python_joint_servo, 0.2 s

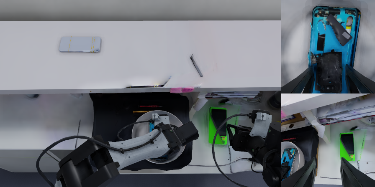R joints -3 42 31 -29 -11 9, 260 -292 165, 76 15 -63, -1 -97 -25, 42. L joints -62 125 90 -47 -19 -65, 256 -50 25, 35 4 -94, 9 -100 -1, 51. Camera 5 42 856, 49 -3 -87, -1 -100 3
right.servo_j([-0.055, 0.725, 0.540, -0.511, -0.197, 0.160])
right.gripper.move(0.042)
left.servo_j([-1.074, 2.177, 1.570, -0.825, -0.334, -1.138])
left.gripper.move(0.051)

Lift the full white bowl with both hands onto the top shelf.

right.gripper.move(0.043)
left.servo_j([-1.074, 2.173, 1.581, -0.833, -0.329, -1.140])
left.gripper.move(0.052)
